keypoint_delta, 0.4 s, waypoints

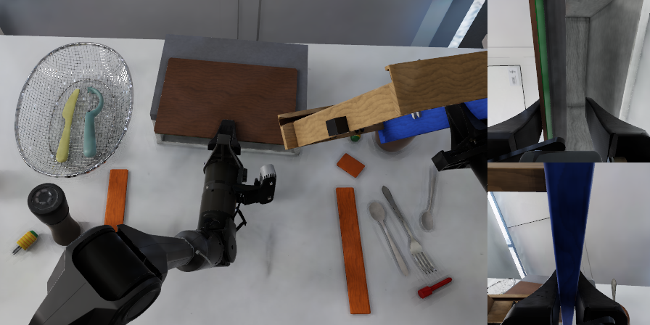R 302 544 395, -36 -7 93, 90 24 37, 12. L -7 772 483, 9 9 99, -2 100 -9, 46. Camera 861, 2 87 48, 100 -3 0

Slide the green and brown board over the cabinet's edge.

R500495499512497503491491495 L501491500497502500496493500
